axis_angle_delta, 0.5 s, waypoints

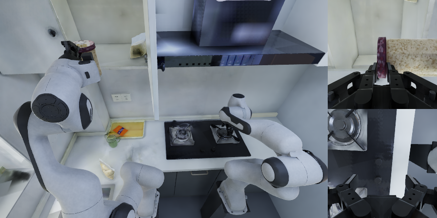R 321 -303 294, -2 -1 -100, -100 -4 2, 85. L 192 495 965, 98 18 -1, -1 1 -100, 17. Camera -384 201 1193, 73 -4 -68, -5 -100 0

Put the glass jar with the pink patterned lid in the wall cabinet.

left position: 0.6 -0.2 4.0; rotation: -0.36 -0.45 -0.82 1.3; gripper: 0.0
